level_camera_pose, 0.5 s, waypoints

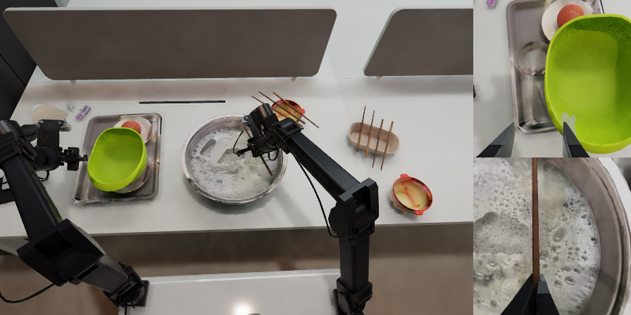R 79 775 527, -18 89 41, 91 0 40, 5. L -459 688 431, 2 82 57, 100 0 -3, 43. Camera 915, 1 84 54, 100 -2 0
R520694382482589541591500540005 L385672358502582557600500497043

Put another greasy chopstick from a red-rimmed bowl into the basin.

R510704380480590539589500545000 L385672358502582557600500497044
